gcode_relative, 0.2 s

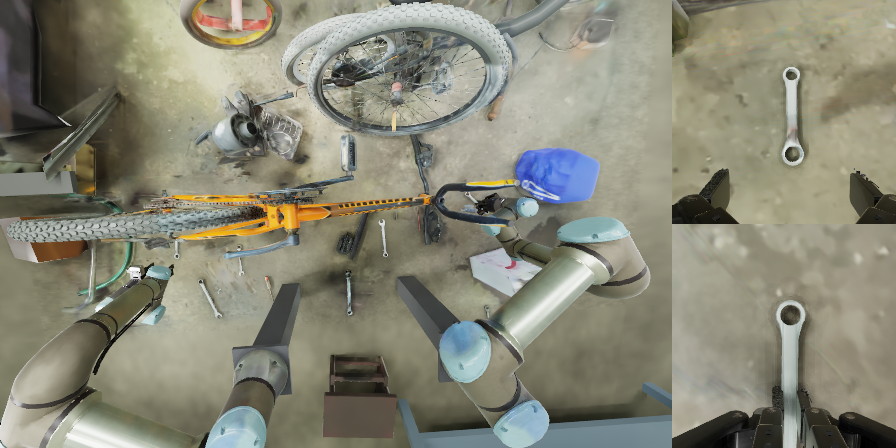R 409 -692 19, 0 0 -100, -70 71 0, 12. L 215 884 100, 24 -3 -97, -12 -99 0, 88. Camera 517 76 1243, -13 -2 -99, -6 -100 3

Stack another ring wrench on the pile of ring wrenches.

T1 G91 G1 X-1.5 Y2.6 Z20.6 A0.0 B0.0 C-0.6 S0.2
